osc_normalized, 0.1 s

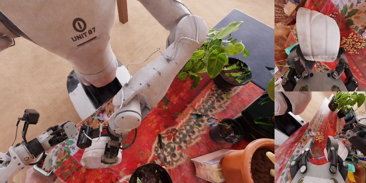R 249 -202 177, -21 90 -38, 71 41 57, 45. L 397 -121 131, 13 -52 -85, -83 41 -38, 105. Camera 482 -38 734, -35 22 -91, 54 84 0

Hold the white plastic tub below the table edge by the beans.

[-0.013, 0.008, 0.009, -0.005, -0.031, 0.062, 0.26, -0.045, 0.040, 0.009, -0.031, -0.038, -0.110, -0.30]
